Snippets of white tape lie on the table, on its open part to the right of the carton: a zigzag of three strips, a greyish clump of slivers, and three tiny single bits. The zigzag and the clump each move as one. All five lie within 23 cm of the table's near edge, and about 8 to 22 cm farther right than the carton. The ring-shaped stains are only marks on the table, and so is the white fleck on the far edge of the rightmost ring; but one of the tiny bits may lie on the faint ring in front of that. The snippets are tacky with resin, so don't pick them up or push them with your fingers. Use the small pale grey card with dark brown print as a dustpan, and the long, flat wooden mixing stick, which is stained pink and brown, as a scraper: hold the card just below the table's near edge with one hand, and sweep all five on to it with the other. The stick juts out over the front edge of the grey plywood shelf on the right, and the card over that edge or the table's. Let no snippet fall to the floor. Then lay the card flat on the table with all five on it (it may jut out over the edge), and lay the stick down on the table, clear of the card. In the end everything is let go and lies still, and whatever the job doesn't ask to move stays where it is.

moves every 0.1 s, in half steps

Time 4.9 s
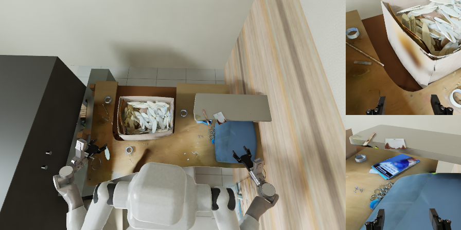C569 R602769292469530590594500533070e568733174 L384767308537556574590500456070e395729184

L502488504500500500488
L502478508500500500488
L504474512500500500492
L504474512500500500471
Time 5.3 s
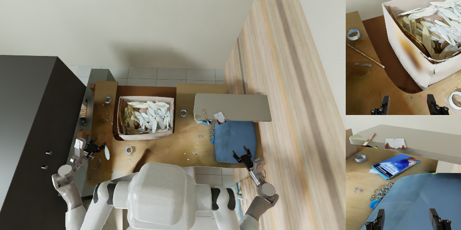C569 R602769292469530590594500533070e568733174 L384764310536556574590499456054e394729185

L504472512502502500473
L504470512502502500484
L504470512
L504468514
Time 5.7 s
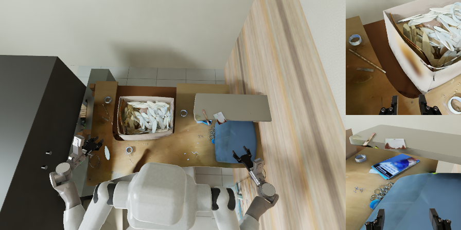C569 R602769292469530590594500533070e568733174 L385759312537556574590499456033e392729187

L504468514
L506470512502500502487
L506470512502500502487
L504474510500500500492
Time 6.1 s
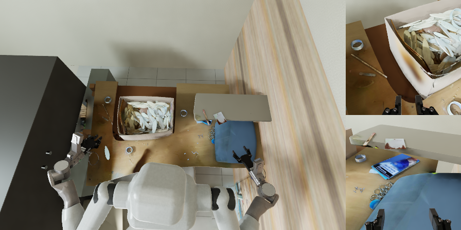C569 R602769292469530590594500533070e568733174 L385753314536556574590500456021e390729188

L502484506
L502494504
L502496502
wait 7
L504500502e500502502
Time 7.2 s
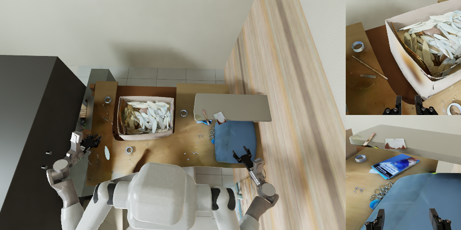C569 R602769292469530590594500533070e568733174 L386752315536556574590500456020e389730189

L512500508502502498500e500506506
L524500516504506494500e498512510
L538498524506508490500e498518518
L550496532508508488500e498524524
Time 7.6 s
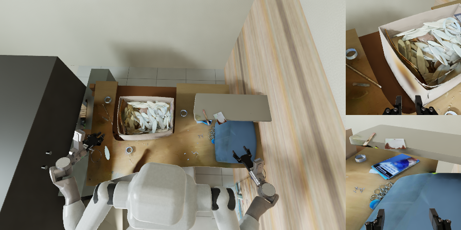C569 R602769292469530590594500533070e568733174 L392751318542552575588497453020e388732192

L562492540510510486500e498528530
L576486544512514482500e496532538
L588480548512516482500e494534544
L596476548512518480500e494536550
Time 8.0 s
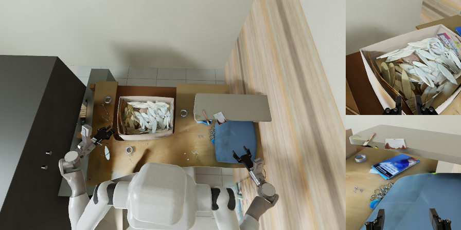C569 R602769292469530590594500533070e568733174 L408748327555540573582490444020e388739200

L608468548514520480500e496536556
L616464546514522480500e496536564
L626456540514526480500e494534570
L632448534514528480500e494530576
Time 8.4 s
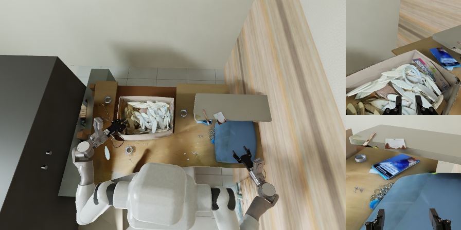C569 R602769292469530590594500533070e568733174 L432740336571524566570485430020e386745213

L636444526514528482500e494526582
L640442518512530486500e494520586
L642442506512532488500e494514590
L642442494512534490500e494508592
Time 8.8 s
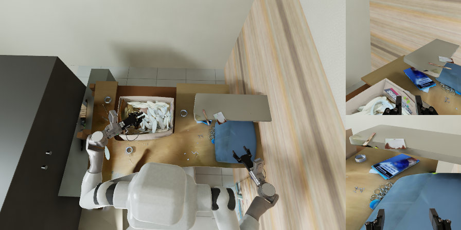C569 R602769292469530590594500533070e568733174 L461728338586511550551486415020e385749230

L640446482510534492500e494500592
L634452472510534496500e494492592
L628462460510534500500e494486590
L620472454508532502500e494478588
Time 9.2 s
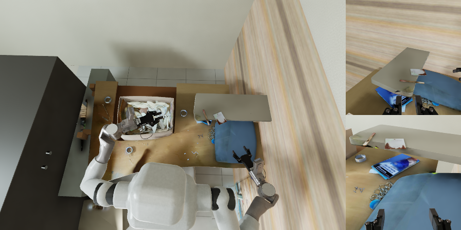C569 R602769292469530590594500533070e568733174 L488719332596505529529490405020e384747248

L610482448506530506500e494470586
L600496446506528512500e494464584
L588508444506526514500e494458580
L574520446504524516500e494454572
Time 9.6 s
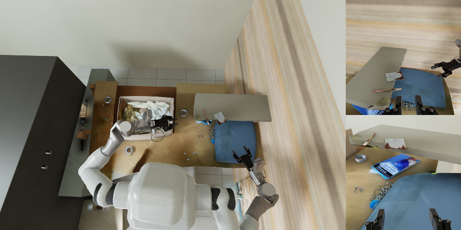C569 R602769292469530590594500533070e568733174 L507718320599512510511495401020e383740264

L562532450504522518500e494448566
L550542456504518520500e492444562
L536550464504514522500e492442554
L524554470504512524500e492442548
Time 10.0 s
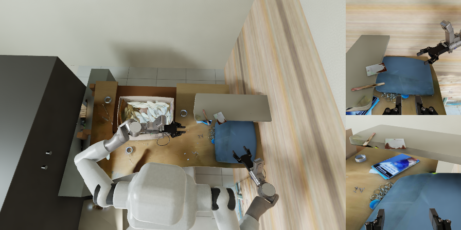C569 R602769292469530590594500533070e568733174 L517727311597526499499498400020e381729276

L512558478502508524500e492442540
L502560486502506524500e492442534
L492562494502504524500e492444528
L486560500504500522500e492446522
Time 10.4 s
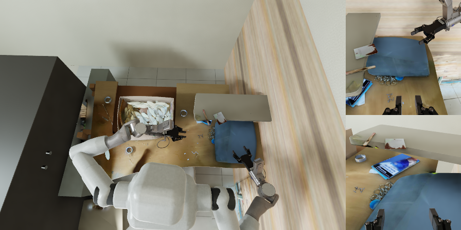C569 R602769292469530590594500533070e568733174 L517739308591542496496498400020e380718283

L480556506504498520500e492448518
L476552508502498520500e492452514
L474546512502498518500e494458512
L474542514502496516500e494462508
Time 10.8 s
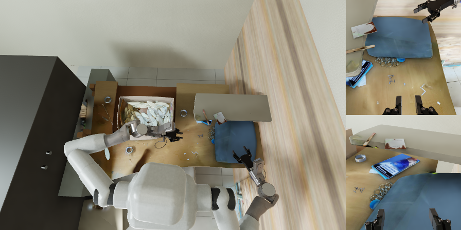C569 R602769292469530590594500533070e568733174 L512749310585553498498499400020e378708285

L474536514502496514500e494466504
L476528512502496512500e496472504
L480522514500496508500e496478502
L486516510500498506500e498484500
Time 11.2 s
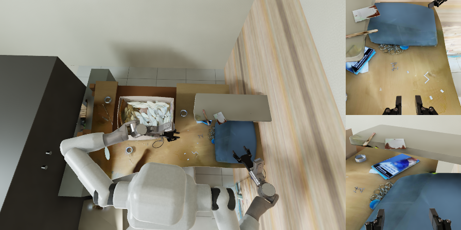C569 R602769292469530590594500533070e568733174 L508754312581559500500500400020e377703286

L490510508e498492500
L496504504e500496500
L498504502
hold
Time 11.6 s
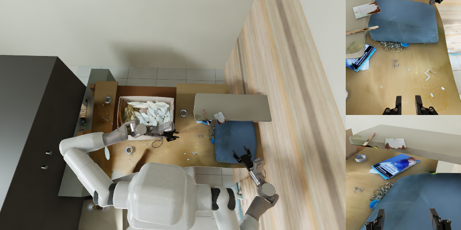C569 R602769292469530590594500533070e568733174 L507755312580560500500500400020e377702286

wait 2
R496500502500502504500 L504502504496496498500
R494498506500504508500 L508502506494492496500
R484496512502508518495 L518502506486488492500
R478492518502512524495 L526502506480484488500
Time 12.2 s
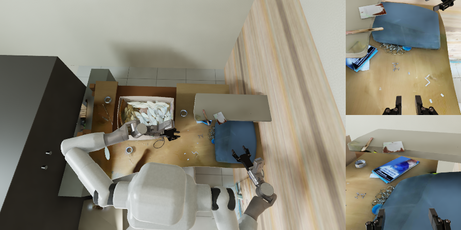C569 R600769293470527592596508528068e566734174 L509755313582557502507492401020e378704286

R484496512502506516500 L516504504488490492500
R484494512502506516495 L516504502486490492500
R482494516502512524500 L522502506480484488500
R480494514502510520500 L520504506484488490500
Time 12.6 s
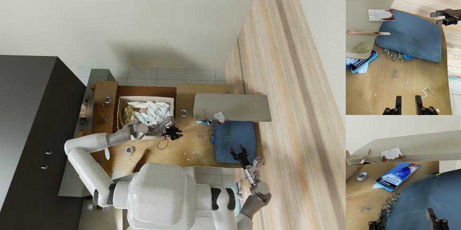C569 R597768296473522594595522522062e562736175 L513755315586551504516480403020e380708287

R480494514502508520495 L520504504484488490500
R478494518504510524500 L524502508480484488500
R480494514502510520500 L520504504484488490500
R480494514502510520495 L520504506484488490500
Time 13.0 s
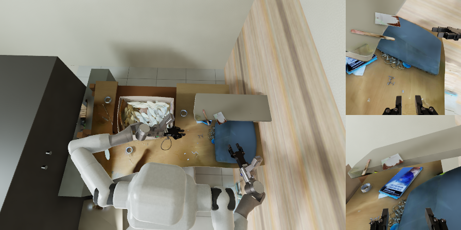C569 R593767299477518596592536516057e557738175 L517755316589545506523467408020e382713287

R478492518504510524500 L524502508480484488500
R482494514502508520500 L520504506484486490500
R482494514502510520495 L522504504484486490500
R478492518502512524500 L526504506480484488500
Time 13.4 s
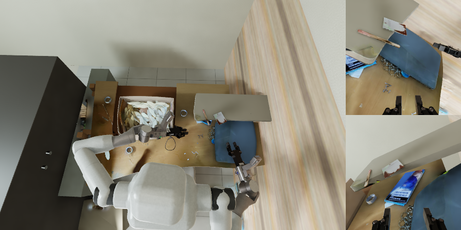C569 R590767302482513597586550509051e552739175 L522755318591539511530454417020e384717287

R480494516502508520500e492496494 L520504502484488490500
R480492516504508520495e498492492 L520504504484488490500
R476496514502510524500 L524502508480484488500
R478496512500508520500 L520504504484488490500
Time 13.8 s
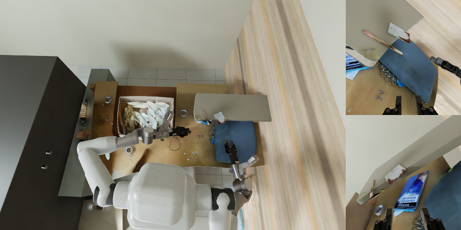C569 R586766305487509599578563504046e549739175 L526756319593533516534442426020e387722287

R480494514502508520495 L520504504484488490500
R480492518504512526500e494494494 L524504508480484488500
R482494514502510522500e506488490 L522502504482486490500
R476498512500506518495 L522504504482486490500
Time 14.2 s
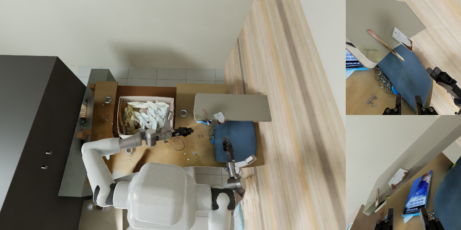C569 R583765308494507600567574499041e547739174 L530756321593529522536430438020e390727286

R476494516502510524500 L524502508480484488500
R480494514502508520500e502494494 L520504504484488490500
R480492514502508520495e514488490 L520502504484488490500
R474496514500510524500 L524504508480484488500
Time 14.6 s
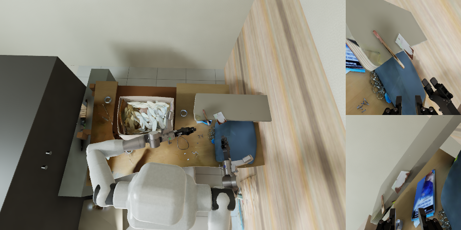C569 R579764311500505600554584495035e546738174 L534756323593525529536420452020e394732285

R478496514502508520500 L522504504484486490500
R482492514504508520495e512496496 L520504504484486490500
R480492518502512524495e520494494 L524502506480484486500
R474498514500506520500 L522504504482488490500
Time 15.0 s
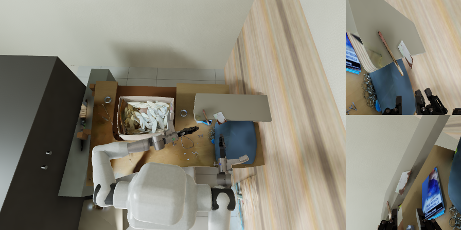C569 R576763314507505600540591493029e546738174 L539757324591521536534412466020e400738284

R476494514502506520495 L522506504482488490500
R482494516502512524500e506504504 L524502510480484486500
R482490516504510520500e524500502 L520506504484486490500
R482496518504502516500 L518508504488490492500
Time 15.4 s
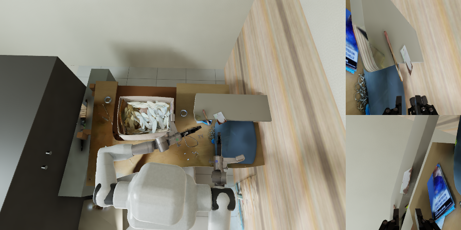C569 R572762317513504599526596492025e547739175 L543757326589519542530407479020e405743282

R490500518504502516500 L520508506490490490500
R494502520504502514500e522512512 L520510506490490488500
R496502518502502514500e530508510 L518510504490492490500
R494502514500500510500 L512508504492494494500
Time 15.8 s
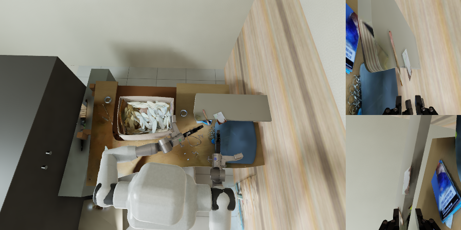C569 R571762320514504599515599494025e550741177 L546759327587516546525404487020e410746280

R496500512502502508500 L512506504496496494500
R500502514504502508500 L512508504496496492500
R502504514504500508500e526508510 L510510504496494494500
R502502512502500506500e530504508 L510508502496496494500
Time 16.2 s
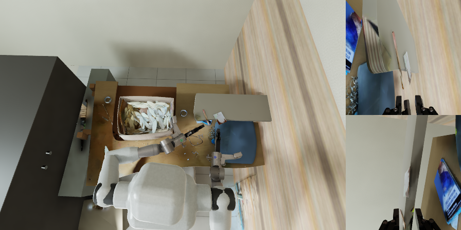C569 R572762322515502599510599496025e552743179 L548760328586513549520403490020e412748278

R498502510502498504500 L510506502498496494500
R498502510 L508508504496496496500
R500504510502500504500 L508506502
R500502510502500506500 L508504502498498496500
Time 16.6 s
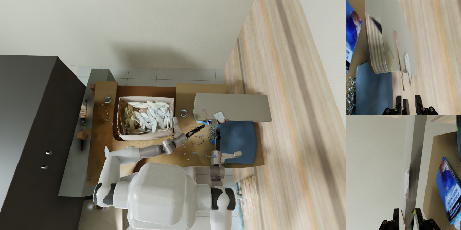C569 R572763324515501599507600498025e554744180 L550761329586512550518402492020e414750277

R500502508 L508506502498496494500
R500502508502500504500e514504508 L508508502496496494500
R500502506e514502506 L506506502
R500502508502500504500 L506504502
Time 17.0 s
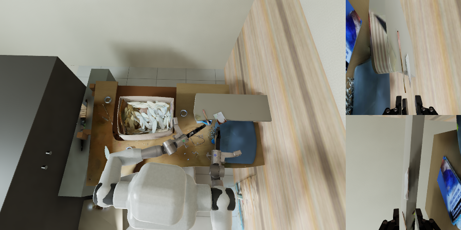C569 R572763326515501599504600499025e555745182 L551762329585510552515401494020e416751276

R500502508 L506504502498496496500
R500502508502500504500 L508504502498496496500
R500502508502500506500 L508508502496498496500
R502502508 L506504502
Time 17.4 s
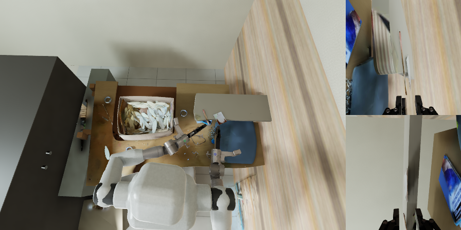C569 R572763327515500599501600500025e555746183 L552763330584509553513401496020e418752275

R500502504 L504504500
hold
hold
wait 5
R504500506 L502500504500498498500
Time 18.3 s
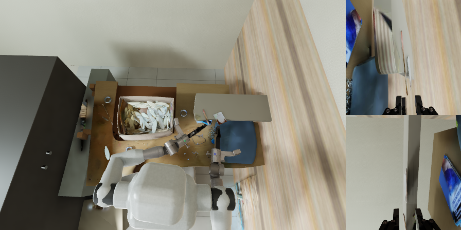C569 R572763328515500599500600500025e555747184 L553763330584508553512401496020e419752275

R506500510 L506500506
R510498518500500500493 L510502512496498498495
R514498524500500500493 L514502518494500496495
R512498516500500500495 L510500514
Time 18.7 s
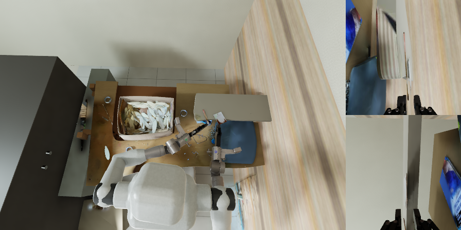C569 R574763331515500599500600500019e556749187 L555764332584508554510401499016e422753275

R512498516500500500494 L508500516498498498500
R514500522500500500495 L514500518496498498500
R510498516 L510498512
R508498510 L506496510498500498495
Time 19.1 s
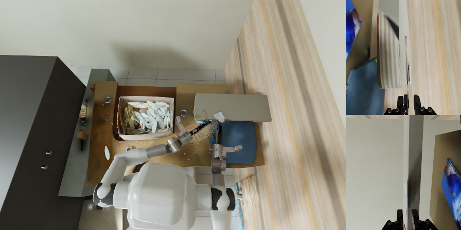C569 R575764334515500599500600500014e557750189 L557764334584508554509400502015e424753275

R508500510 L506500508498500498495
R506498508 L504498506500500498495
R504500504
R502500500
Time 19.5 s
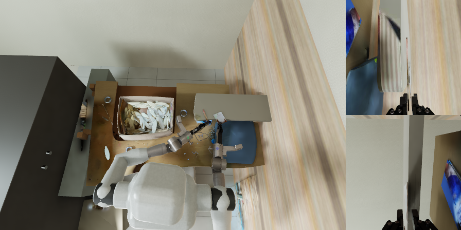C569 R576764335515500599500600500014e557751190 L558764335584508554508400502009e425753275

hold
hold
hold
R502498500500500500495 L500500502500500500495
R500500500500500500495 L500500502500500500495
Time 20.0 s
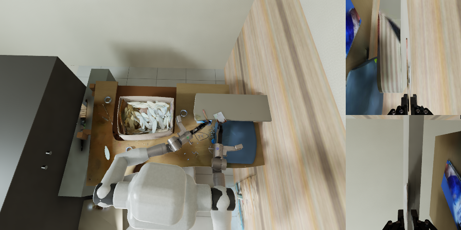C569 R576764335515500599500600500010e558751191 L558764335584508554508400502003e425753275

R500500500500500500492 L500500500500500500495
R500500500500500500494
hold
hold
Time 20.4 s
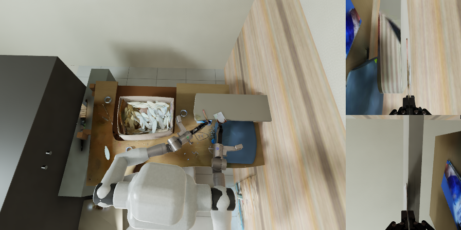C569 R576764335515500599500600500002e558751190 L558764335584508554508400502001e425753275

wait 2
R500498498 L498496498
R500496496 L498492496
R500492492 L496488492
R500492488 L494484492
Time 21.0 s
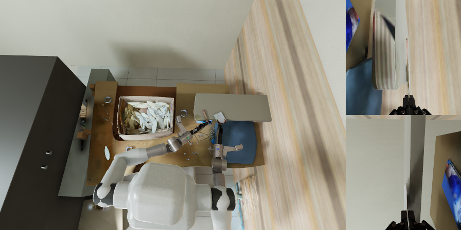C569 R576763334515500599500600500002e558750190 L557762334584508554508400503001e424752275

R500494488 L494484490
R500496490 L496490494
R500496490 L496492492e494494510
R498496488 L494494492e492492510
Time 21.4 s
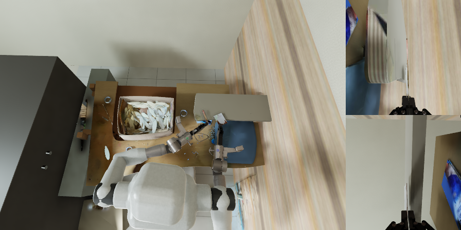C569 R576762332515500599500600500002e557749188 L556760332584508554508400503001e423752276

R498498488 L496492490
R500498490 L496494492
R500498490 L496494492
R500498490 L496494494
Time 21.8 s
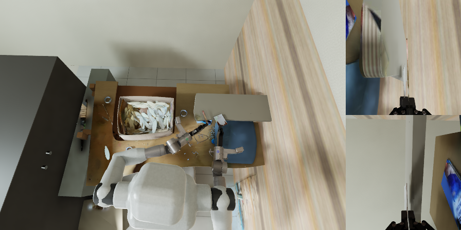C569 R576762330515500599500600500002e557748186 L556758331584508554508400502001e422751277

R500498490 L496494492
R500498492 L496496492
R500498492 L496496492
R500498494 L496498496
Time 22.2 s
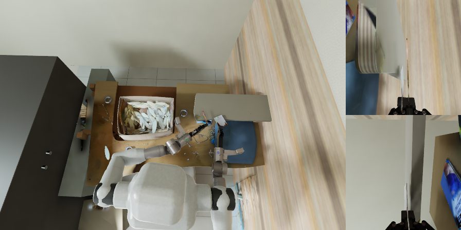C569 R576762329515500599500600500002e557747184 L555757330584508554508400502000e421751276

R500498494 L496498494
R500498492 L496498494
R500498490 L496496492
R500498492 L496498492
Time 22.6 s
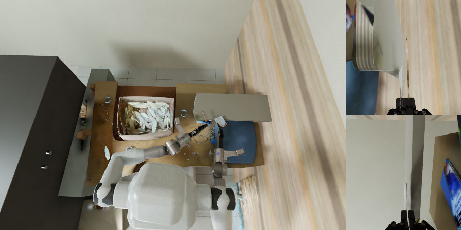C569 R576761327515500599500600500002e557746183 L555756329584508554508400502000e420751276

R500498492 L496498492
R500498494 L496500494
L498502496
hold
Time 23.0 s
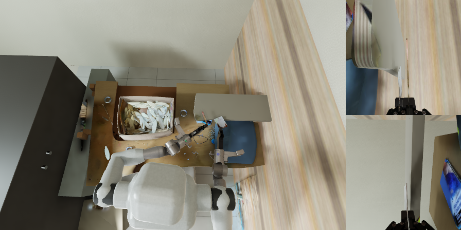C569 R576761326515500599500600500002e556745182 L554756328584508554508400502000e419751276

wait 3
R498500490 L492502494502502506500
R498500480 L488500490504506510500
R496502474 L486496490506508510500
R496502472 L484496488506510510500
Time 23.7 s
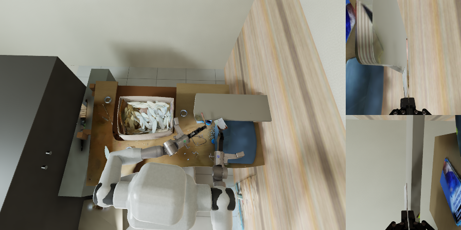C569 R575761323515500599500600500002e555742179 L552756326586512550514401500000e416750278

R496504470 L484498486506510510500
R496504470 L484496488506510512500
R496504474 L486496490506508510500
R496504476 L486494492506508508500
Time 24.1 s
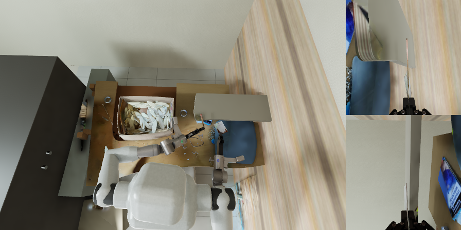C569 R574761317515500599499600500002e554738175 L549756323587517545522402495000e411746280

R494506474500498500499e508476480 L488498488506508510500
R492508472e510472480 L486496490506508510500
R490510470498496498499 L486496488506510508500
R490508472 L486498490504508508500
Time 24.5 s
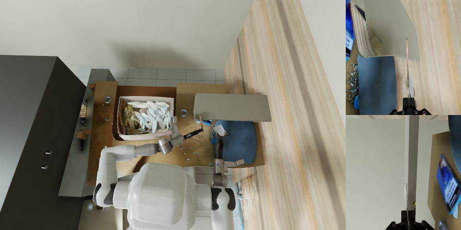C569 R573762311514499599500600501002e555733171 L546756321589521541528404490000e408744282

R492508474 L486498490504508510500
R490510474498498500499 L488496488506508510500
R488512474498496500499 L486496490506508510500
R486512474 L486498488504508508500
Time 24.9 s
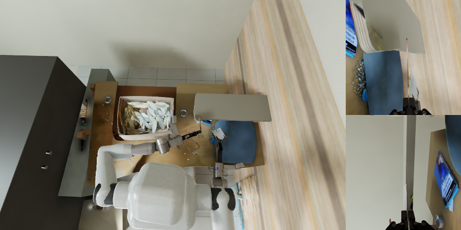C569 R571763306512499599500600501002e554729168 L543757318589526537534407485000e404740284

R486514472500496500499 L486498490504508508500
R488516472e510476488 L486500490504508510500
R490518472496496500499e510476488 L486496490506508510500
R486516474496494500499 L488496490506508510500
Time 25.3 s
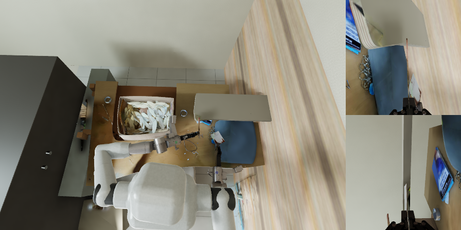C569 R569765301509499600500600501002e555725166 L540757316589532533539410480000e402737285

R488514474 L488498490506510510500
R488516474498496500499 L486498490504510508500
R486516472 L484500490504508508500
R486516472498496500499 L486500490506508510500
